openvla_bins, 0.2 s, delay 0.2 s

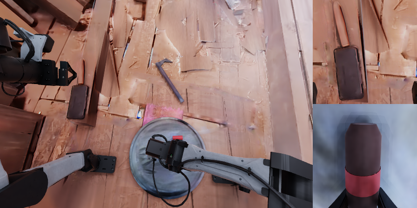R 76 225 650, 6 34 94, 11 -94 33, 27. L -314 -97 473, 7 -14 99, 100 8 -6, 98. Camera 714, -3 -33 -94

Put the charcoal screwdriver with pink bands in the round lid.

128 128 128 129 128 128 149 128 128 128 128 128 128 255
